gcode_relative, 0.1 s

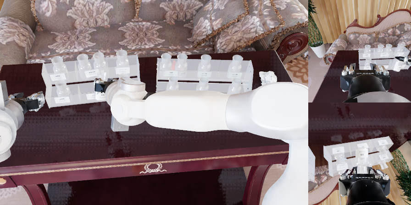R 691 134 146, 79 36 -50, -24 93 28, 34. L 582 321 200, 85 7 -53, 8 -100 0, 53. Camera -3 -11 838, 65 -2 -76, -2 -100 1

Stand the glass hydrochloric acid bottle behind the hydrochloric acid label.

T1 G91 G1 X8.6 Y12.3 Z5.3 A-3.3 B-7.2 C0.8 S0.0
T2 G91 G1 X0.0 Y0.0 Z0.0 A0.0 B0.0 C0.0 S53.8
